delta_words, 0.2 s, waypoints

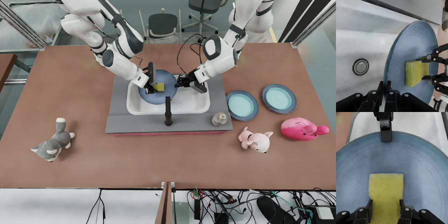R -89 724 427, 48 87 11, 6 9 -99, 44. L 43 715 435, -72 69 -1, -69 -72 -3, 10. Camera 937, -2 94 34, 100 2 0

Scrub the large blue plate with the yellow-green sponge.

R left 31 down 2 away 10 tipleft 1 close 39 L right 1 near 4 tipaway 0 close 10
